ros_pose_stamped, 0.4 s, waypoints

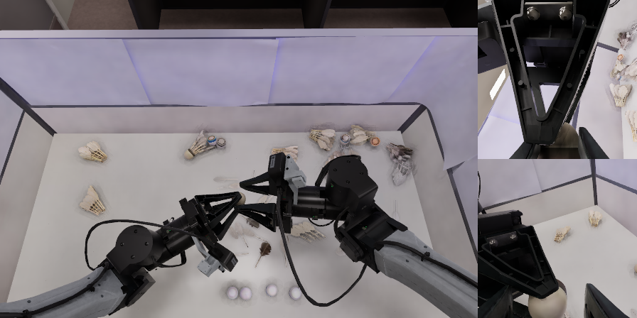R 320 -24 221, 14 98 -17, 95 -18 -24, 50. L 313 -8 211, 49 -87 8, -23 -22 -95, 25. Camera 142 -10 763, 43 -1 -90, -1 -100 0
right_pose: {position: {x: 0.3197, y: -0.0245, z: 0.2213}, orientation: {x: -0.634, y: -0.425, z: -0.432, w: 0.479}}
right_gripper: {position: 0.0503}
left_pose: {position: {x: 0.3131, y: -0.0077, z: 0.2108}, orientation: {x: -0.275, y: 0.619, z: -0.732, w: 0.073}}
left_gripper: {position: 0.0251}

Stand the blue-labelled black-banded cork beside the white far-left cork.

right_pose: {position: {x: 0.3197, y: -0.0244, z: 0.2212}, orientation: {x: -0.635, y: -0.425, z: -0.432, w: 0.480}}
right_gripper: {position: 0.0505}
left_pose: {position: {x: 0.3144, y: -0.0064, z: 0.2140}, orientation: {x: -0.275, y: 0.613, z: -0.736, w: 0.079}}
left_gripper: {position: 0.0193}
